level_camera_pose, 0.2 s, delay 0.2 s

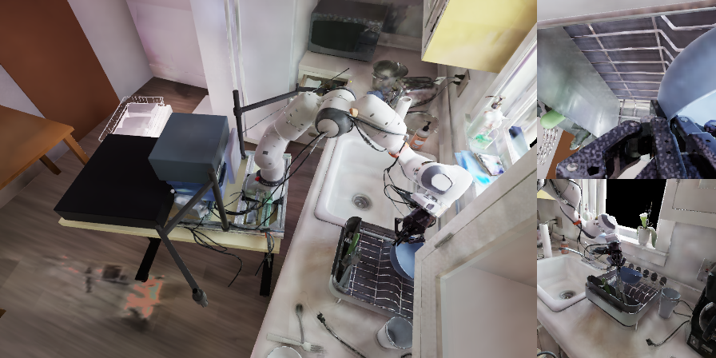R 482 941 424, -55 70 -44, 76 20 -62, 6. Camera 1097, 0 79 62, 100 0 0
R620735356445570456576520438006

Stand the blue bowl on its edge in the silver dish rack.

R619730357445571456576521438000
